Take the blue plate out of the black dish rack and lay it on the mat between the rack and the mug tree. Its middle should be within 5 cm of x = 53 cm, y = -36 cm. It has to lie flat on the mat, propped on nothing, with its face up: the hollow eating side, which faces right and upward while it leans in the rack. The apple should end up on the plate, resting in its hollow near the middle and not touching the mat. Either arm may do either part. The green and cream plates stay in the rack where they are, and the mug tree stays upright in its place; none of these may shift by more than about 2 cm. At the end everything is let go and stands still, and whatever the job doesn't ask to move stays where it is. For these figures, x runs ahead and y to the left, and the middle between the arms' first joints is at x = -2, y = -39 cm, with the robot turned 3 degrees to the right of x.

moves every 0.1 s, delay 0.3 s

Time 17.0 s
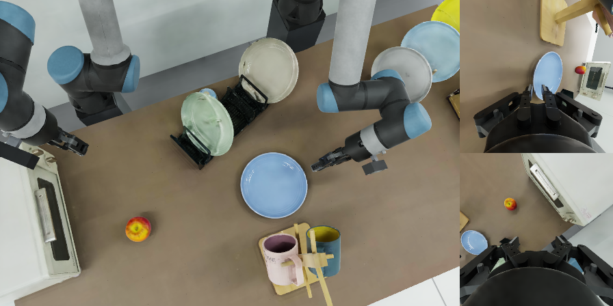C574 R411693308502600501407501536085 L568748312435573478432431474022

L508488503
L504493501
L502496500
L501497500
L500498499
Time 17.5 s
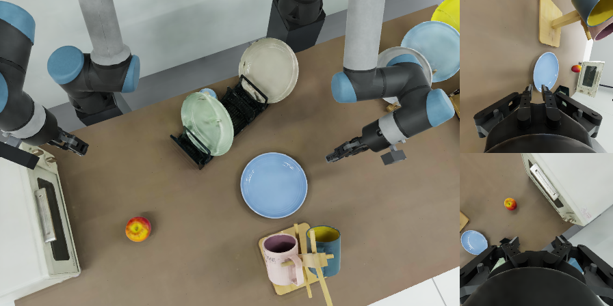C574 R411693308502600501407501536085 L573741314435573478432431474022

hold
hold
hold
hold
R501502497500501500500
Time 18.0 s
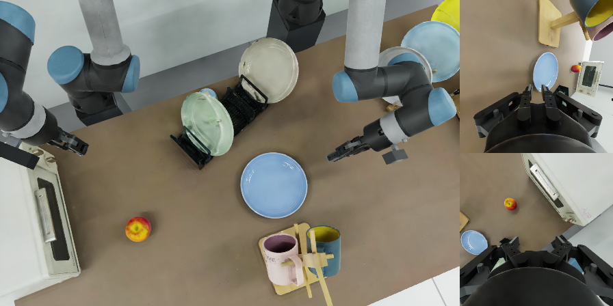C574 R411693308502600501407501536085 L574740314435573477432431475022

R502507489500504500500
R505516477500508500500
R510527463500514500500
R515539451500519501500
R521551440500524501500
R526562434500528501500
R531572431500531501500
R536581431500533501500
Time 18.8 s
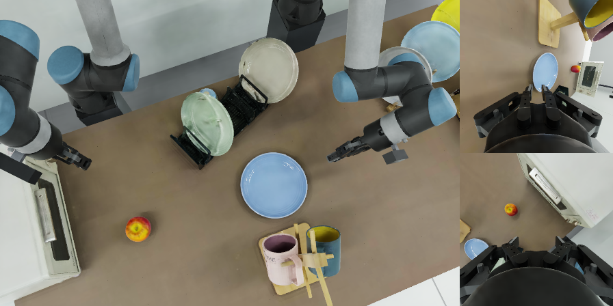C574 R413698301502600500411501546085 L574740314435573477432431475022

R540587435500534501500
R542590442500533501500
R542589450500532501500
R541585459500530500500
R537577468500526500500
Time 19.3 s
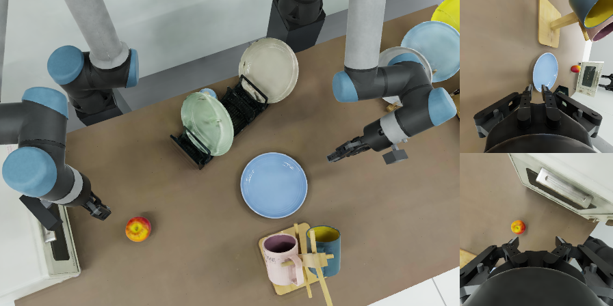C574 R422719280501600500430500571085 L574740314435573477432431475022

R531565476500522500500
R523549484500516500500
R516533490500510500500
R509520495500506500500
R505511498
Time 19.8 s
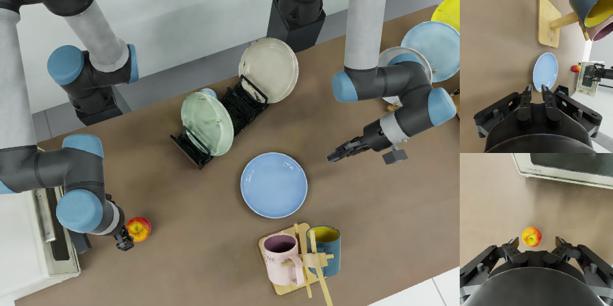C574 R433743268500600500454500589085 L574740314435573477432431475022

R503506499
R502504500
R501503500
R501502500
hold
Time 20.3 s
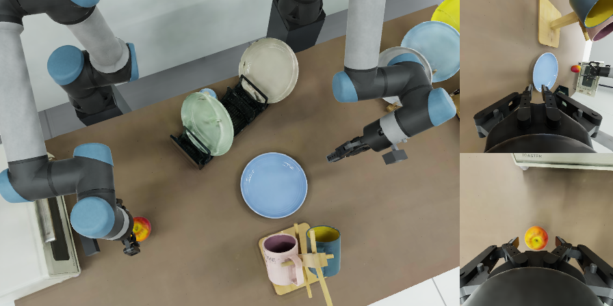C574 R436749266500600500460500592085 L574740314435573477432431475022

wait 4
R500505500
R501510500
R501514500
R502517501
R502517501
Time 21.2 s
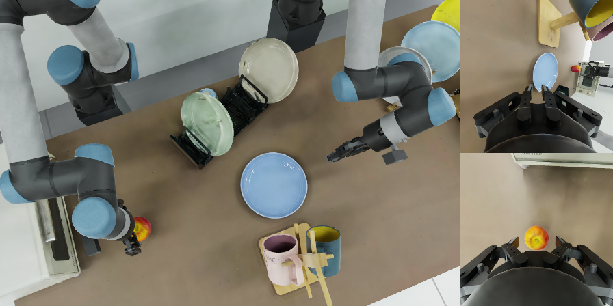C574 R436750266500600500460500592085 L574740314435573477432431475022

R502516501
R502515500
R501514500
R501513500501500500500
R501512500
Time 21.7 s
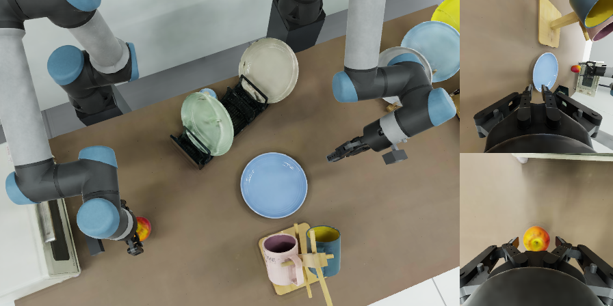C574 R437755267500600500460500592085 L574740314435573477432431475022

R501510500
R501509500
R501508500
R501507500
R501506500
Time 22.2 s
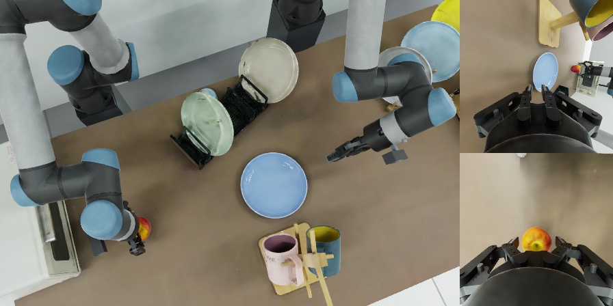C574 R437758267500600500460500592085 L574740314435573477432431475022

R501506500
R501505500
R501505500
R501505500
R501505500
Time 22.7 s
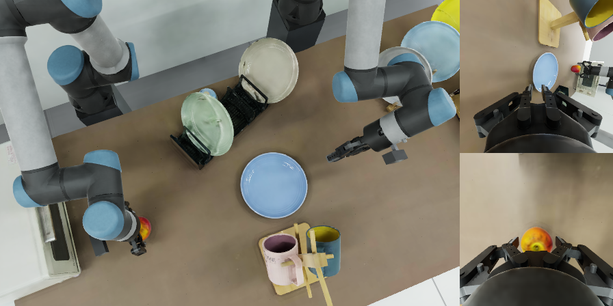C574 R437760267500600501460499592085 L574740314435573477432431475022

R501505500
R501504501
R501504501
R501504501
R501504500
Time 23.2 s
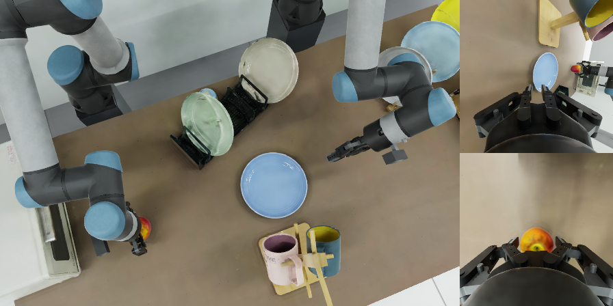C574 R437762267500600501460499592085 L574740314435573477432431475022

R501504500
R501504500
R500503500
R500503500
hold
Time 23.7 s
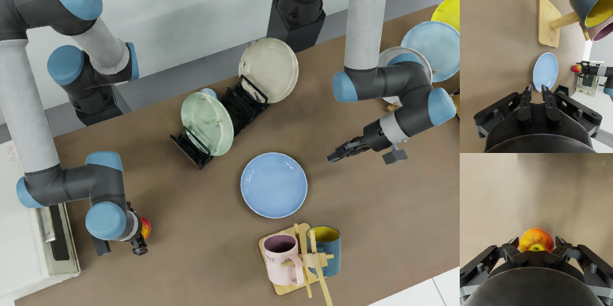C574 R438763267500600501460499592085 L574740314435573477432431475022

hold
hold
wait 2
R500500500500500500460
R500499500500500500460
R500499500500500500460
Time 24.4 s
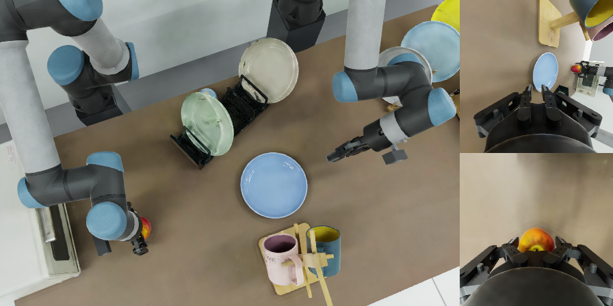C574 R438764267500600501460499592085 L574740314435573477432431475022

hold
R500499500500500500460
R500499500500500500460
R501491500500500500460
R502484501500500500460
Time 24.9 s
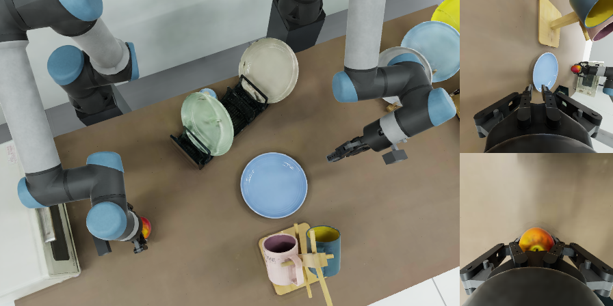C574 R438764267500600501460499592063 L574740314435573477432431475022

R514468504500500500460
R526453508
R540441512
R550433516
R542445514
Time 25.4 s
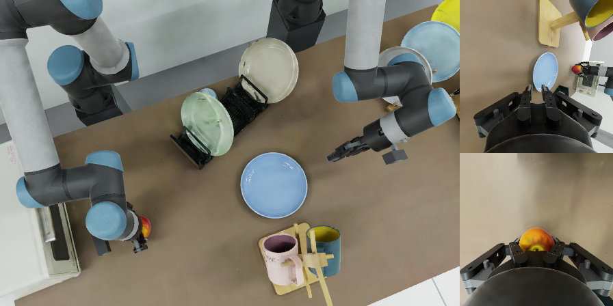C574 R439761267500600501460499592062 L574740314435573477432431475022

R538452513
R533458511
R524469508
R517478505
R510485503
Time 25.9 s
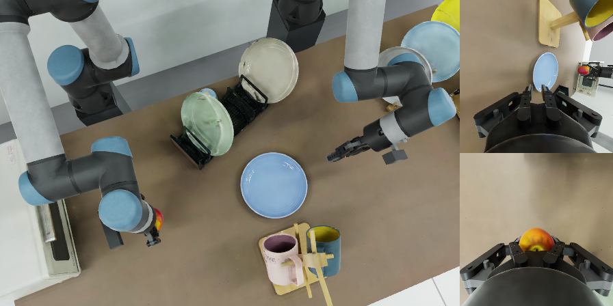C574 R451744272500600501460499592062 L574740314435573477432431475022

R505491501
R503493500
R502495500
R501495500
R501497500
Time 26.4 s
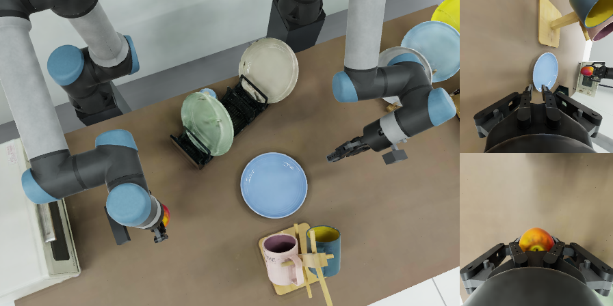C574 R455740273500600501460499592062 L574740314435573477432431475022

hold
hold
hold
hold
hold
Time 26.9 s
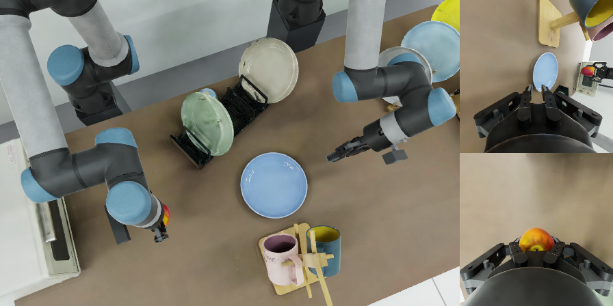C574 R456739273500600501460499592062 L574740314435573477432431475022

R510502499
R538507500
R579515505
R625525515
R611524515
R639533531
R605527528
R627536545
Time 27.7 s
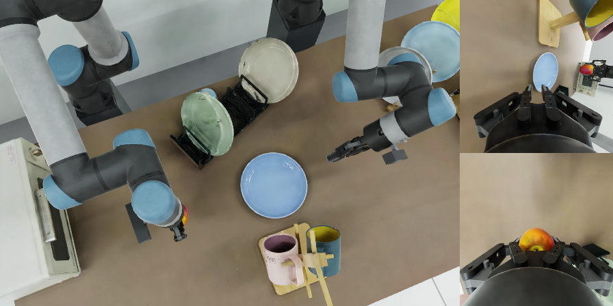C574 R471741274500600500460500592062 L574740314435573477432431475022

R596529538
R612536554
R612539562
R589533552
R573529546
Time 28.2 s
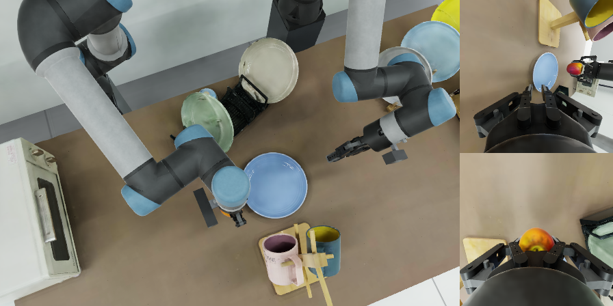C574 R506749283500600500460500592062 L574740314435573477432431475022

R546520531
R527514519
R515509510
R507507505
R504505502
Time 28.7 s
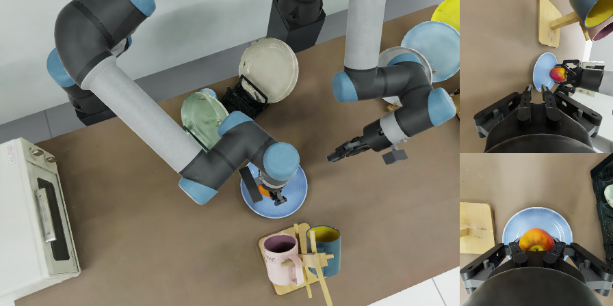C574 R531757298500600500460500592062 L574740314435573477432431475022

R502505501
R501504500
R500503500
hold
hold
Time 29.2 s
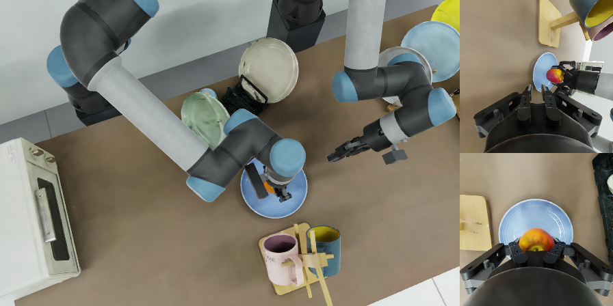C574 R534758300500600500460500592062 L574740314435573477432431475022

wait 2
R499501500
R499502500
R499503500
R499503500
R499504500
R499505500
R499505500
R499506500
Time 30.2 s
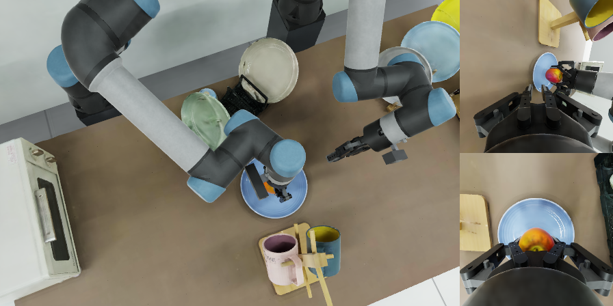C574 R534759300500600500460500592062 L574740314435573477432431475022

R499506500
R499506500
R499506500
R499506500
R499506500
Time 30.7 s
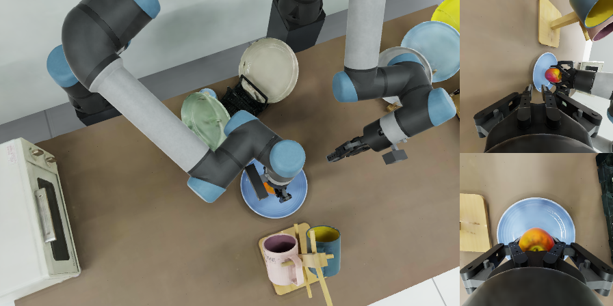C574 R534760300500600500460500592062 L574740314435573477432431475022

R499506500
R499506500
R499506500
R499506500
R499506500
